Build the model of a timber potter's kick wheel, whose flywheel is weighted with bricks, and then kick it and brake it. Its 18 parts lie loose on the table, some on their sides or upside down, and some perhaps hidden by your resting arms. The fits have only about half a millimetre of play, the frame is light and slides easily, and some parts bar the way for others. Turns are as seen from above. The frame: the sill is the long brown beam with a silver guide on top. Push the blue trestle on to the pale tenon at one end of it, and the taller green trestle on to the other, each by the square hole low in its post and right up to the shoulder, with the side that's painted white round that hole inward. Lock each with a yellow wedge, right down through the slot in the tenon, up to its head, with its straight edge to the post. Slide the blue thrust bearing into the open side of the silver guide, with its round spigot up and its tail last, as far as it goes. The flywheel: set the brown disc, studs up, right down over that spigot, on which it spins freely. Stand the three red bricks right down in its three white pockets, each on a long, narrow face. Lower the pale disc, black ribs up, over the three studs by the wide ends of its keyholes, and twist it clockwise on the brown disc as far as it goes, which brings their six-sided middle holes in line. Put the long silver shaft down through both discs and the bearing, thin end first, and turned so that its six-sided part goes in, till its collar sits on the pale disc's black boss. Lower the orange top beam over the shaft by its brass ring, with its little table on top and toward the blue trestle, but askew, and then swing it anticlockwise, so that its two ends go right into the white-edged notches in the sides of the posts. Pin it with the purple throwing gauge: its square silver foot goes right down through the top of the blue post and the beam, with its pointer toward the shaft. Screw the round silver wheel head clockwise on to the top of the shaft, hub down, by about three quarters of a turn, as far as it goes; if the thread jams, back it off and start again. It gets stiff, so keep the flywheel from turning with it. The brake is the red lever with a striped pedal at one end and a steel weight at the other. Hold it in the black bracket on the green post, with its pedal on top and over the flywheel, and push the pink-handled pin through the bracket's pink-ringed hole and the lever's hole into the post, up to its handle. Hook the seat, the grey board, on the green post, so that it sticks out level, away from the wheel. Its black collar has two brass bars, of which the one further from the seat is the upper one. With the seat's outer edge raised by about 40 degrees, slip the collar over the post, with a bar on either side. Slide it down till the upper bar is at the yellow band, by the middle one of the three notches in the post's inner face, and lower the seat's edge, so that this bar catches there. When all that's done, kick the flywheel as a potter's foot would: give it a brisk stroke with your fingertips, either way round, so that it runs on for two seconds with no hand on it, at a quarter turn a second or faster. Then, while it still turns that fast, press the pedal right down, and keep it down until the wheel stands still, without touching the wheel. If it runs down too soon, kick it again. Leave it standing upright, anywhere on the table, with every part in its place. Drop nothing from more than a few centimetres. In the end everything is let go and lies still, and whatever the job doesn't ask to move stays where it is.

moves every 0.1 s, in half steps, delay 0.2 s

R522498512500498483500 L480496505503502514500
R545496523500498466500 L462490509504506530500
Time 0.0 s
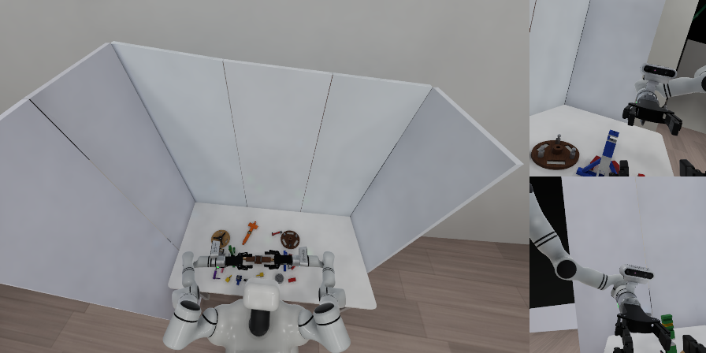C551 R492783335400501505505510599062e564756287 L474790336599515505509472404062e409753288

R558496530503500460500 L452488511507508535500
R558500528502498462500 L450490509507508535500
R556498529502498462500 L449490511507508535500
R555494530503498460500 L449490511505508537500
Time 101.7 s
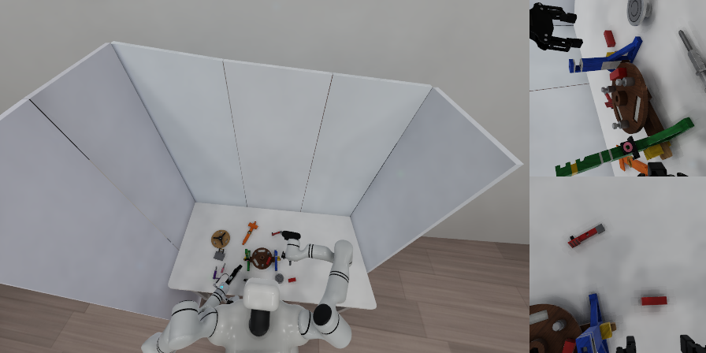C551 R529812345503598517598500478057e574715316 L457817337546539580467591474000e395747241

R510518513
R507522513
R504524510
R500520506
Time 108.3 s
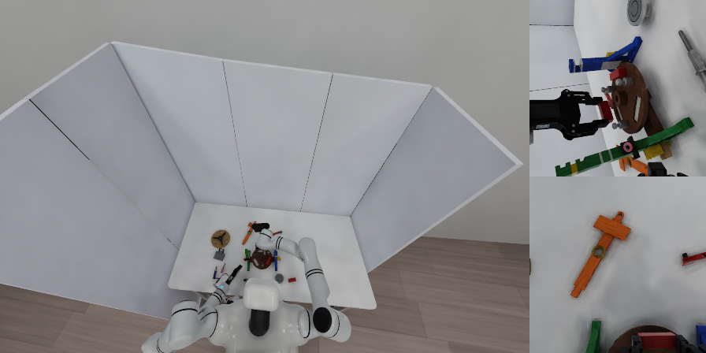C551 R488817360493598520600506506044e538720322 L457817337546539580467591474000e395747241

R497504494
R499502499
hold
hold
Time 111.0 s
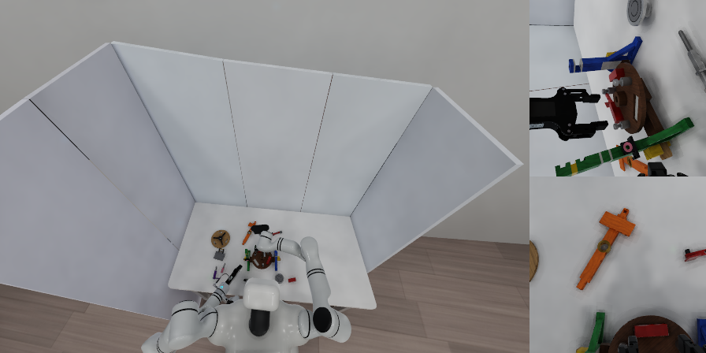C551 R487815358492598520599507508052e540719322 L457817337546539580467591474000e394746240

R500486494496514501480 L494472489489500494540
R500474489493528504480 L490446476478500488540
R499476493496520504488 L488458481482498493540
R507478487496522501500 L490470481477500494528
R512476480494532503500 L496460482469500488516
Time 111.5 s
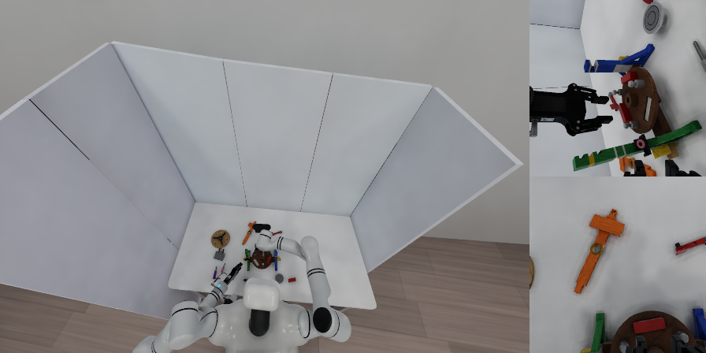C551 R487811356492598518599509495033e541717323 L456809335548544575472589465041e389740237

R517474475493534504500 L496452487468500487507
R524476471493534504500 L499460487468502490500
R534480464493534504500 L506462492468504493500
R537482461493534504500 L510464496466502494500
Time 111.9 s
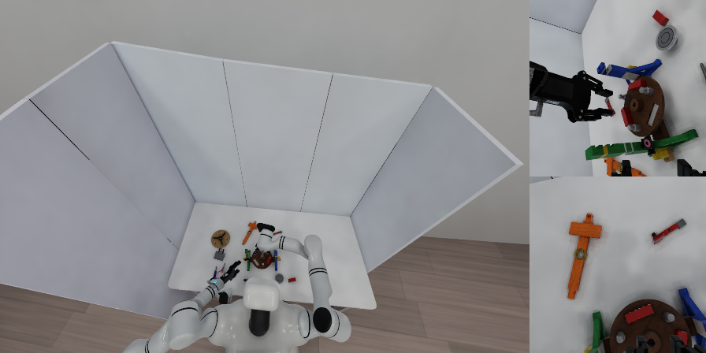C551 R490806351494599515595510469033e545715323 L455801332553556564480581445057e384735238

R542488460493536501500 L511468500466502497500
R543490458493536501500 L514470503466504500500
R544492457493536501500 L515476507466504502500
R549496458493536501500 L517480509467504507500
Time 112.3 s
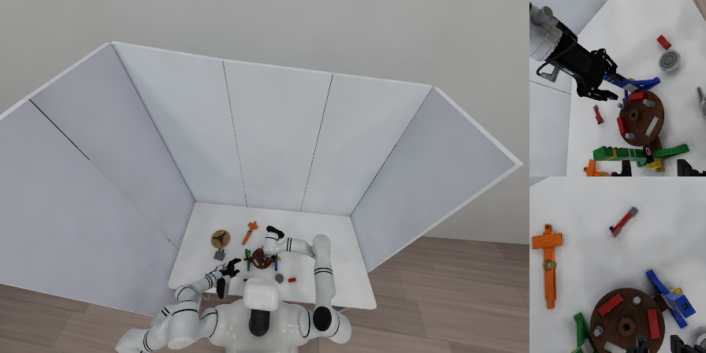C551 R498803341495599511583510445033e553715322 L457794332555569547483565425057e379734250

R549500455493534501500 L515488510469502511500
R552502455494536500500 L513492513470502515500
R551508458494536500500 L507504510481502521500
R551510461494536500500 L504514507491502525500e536502588
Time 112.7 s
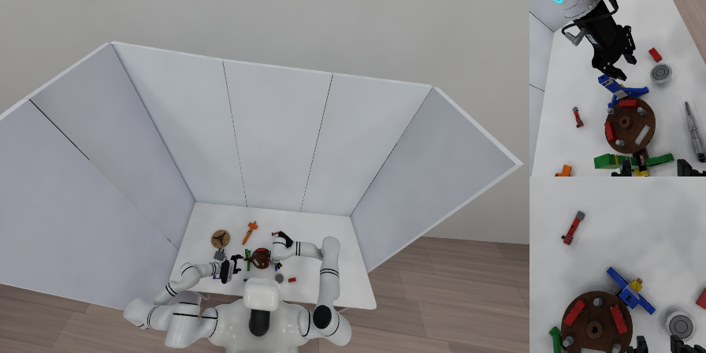C551 R506803333496600507567508427033e561716321 L459792333551580531481546413057e377733271

R550516462494536500500 L504512501496502515500e526508547
R549520464494536500500 L506500503
R547524468494536500500
R546528472494536500500
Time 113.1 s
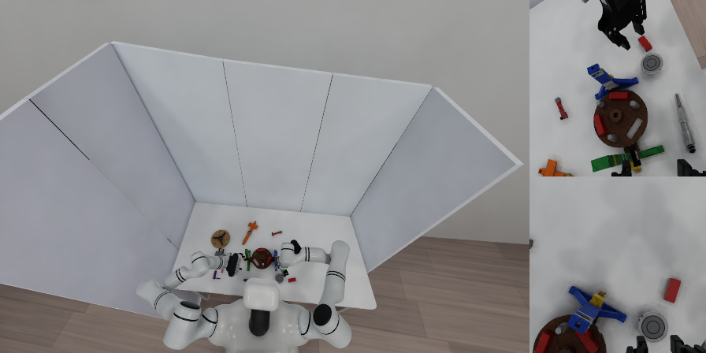C551 R517806324497600504542504409033e571719316 L460793334541588524475537410057e382733287

R544540479496532499500e534536464
R540546484496524499500e529536464
R530540485496518499500
R517536495497510500500
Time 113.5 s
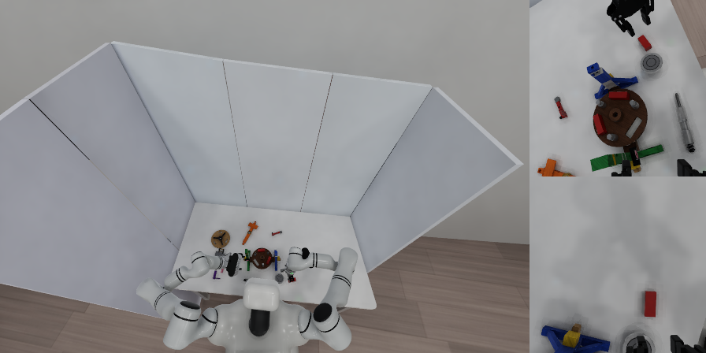C551 R526813319499600501521501402033e578724310 L460793334541588524475537410057e382733287

R507534502
R504528501
R503522500
R503520500
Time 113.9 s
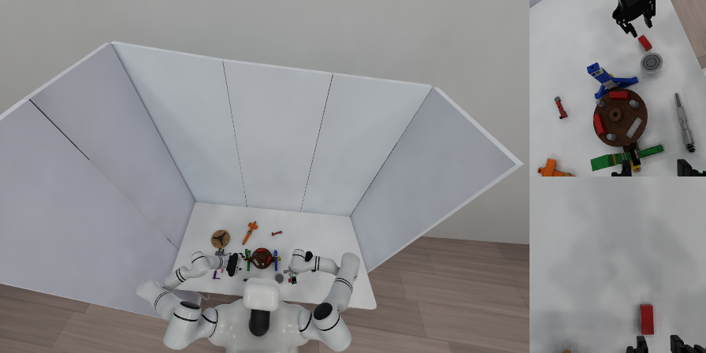C551 R529820319499600500517500401033e580728306 L460793334541588524475536410057e382733287

R500516500
R500514500
R500514500
R501514499
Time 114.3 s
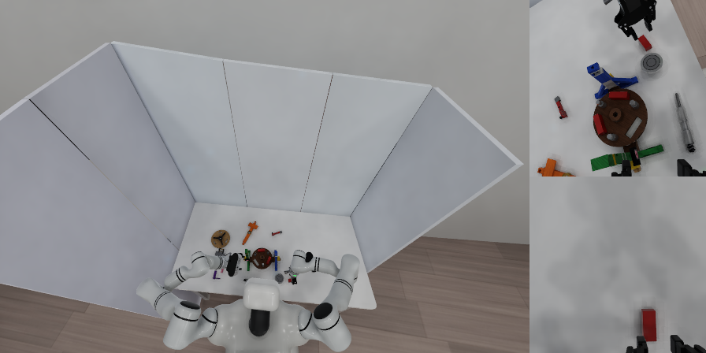C551 R530823320499600500517500401033e580729305 L460793334541588524475536410057e382733287

R500512500
R500508500
R499504499
hold
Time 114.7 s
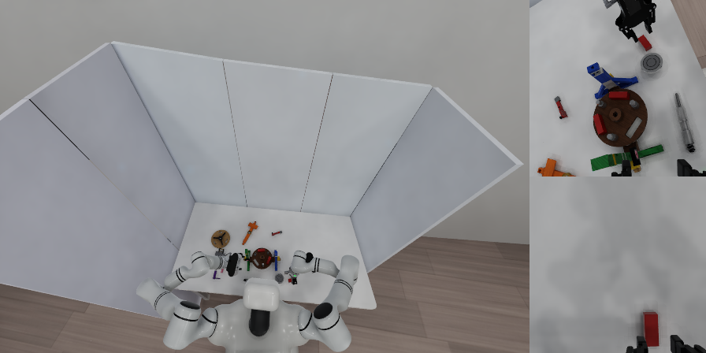C551 R531825320499600500516500401033e580730305 L460793334541588524475536410057e382733287

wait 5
R500516500
R500530500
R499530499
R496524499
